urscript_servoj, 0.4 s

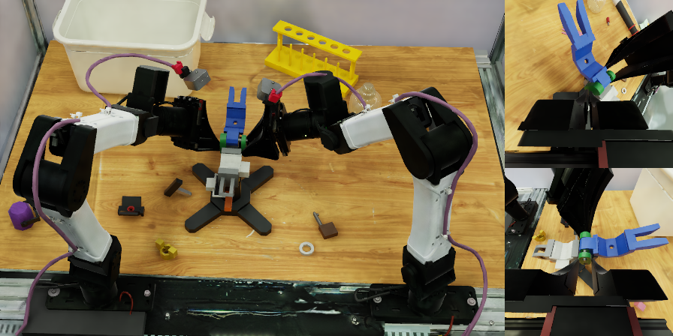R joints 33 101 51 26 -51 -20, 295 34 130, 5 96 -26, 100 -5 1, 22. L joints -18 80 43 -2 36 -5, 298 102 132, 42 -75 -51, -61 -65 45, 0. Camera -668 0 1199, 64 2 -77, 3 -100 0
servoj([0.5757, 1.7663, 0.8852, 0.4479, -0.8988, -0.3555]) # right
rq_move(191) # right
servoj([-0.3107, 1.3879, 0.7428, -0.0379, 0.6347, -0.0933]) # left
rq_move(255) # left

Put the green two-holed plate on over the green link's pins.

servoj([0.5772, 1.7651, 0.8821, 0.4535, -0.8953, -0.3595]) # right
rq_move(148) # right
servoj([-0.3135, 1.3821, 0.7569, -0.0352, 0.6525, -0.0915]) # left
